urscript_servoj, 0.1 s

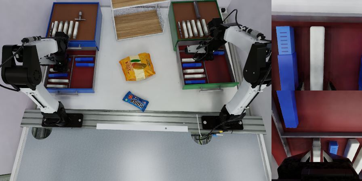R joints 8 108 76 -55 -18 -85, 343 -297 72, -1 31 -95, -100 -6 -1, 27. L joints 0 102 57 -45 -17 -91, 289 452 34, 0 31 -95, 100 2 0, 31. Camera -162 28 898, 35 1 -94, 1 -100 0
servoj([0.1451, 1.8877, 1.3337, -0.9638, -0.3093, -1.4782]) # right
rq_move(183) # right
servoj([0.0038, 1.7755, 0.9867, -0.7811, -0.2998, -1.5891]) # left
rq_move(172) # left

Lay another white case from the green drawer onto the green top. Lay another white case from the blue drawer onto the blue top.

servoj([0.1456, 1.8866, 1.3284, -0.9594, -0.3025, -1.4688]) # right
rq_move(182) # right
servoj([0.0005, 1.7887, 0.9925, -0.7728, -0.2996, -1.5922]) # left
rq_move(170) # left
